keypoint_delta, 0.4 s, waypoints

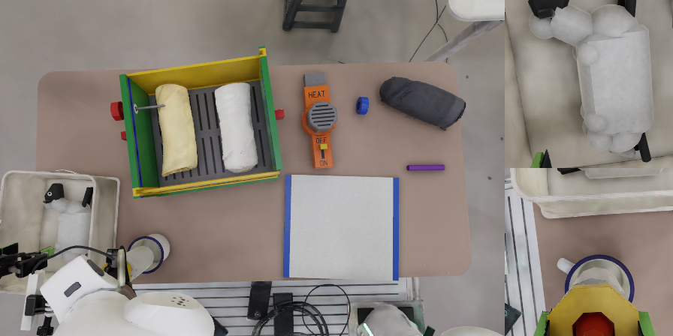R -274 605 -178, -35 94 2, 7 1 100, 57. L -494 682 -145, 12 98 14, 99 -11 -6, 84. Camera 845, -1 100 6, 100 1 0

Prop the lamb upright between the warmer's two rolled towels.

R503538502501499542495498462 L531540507473516501463489500
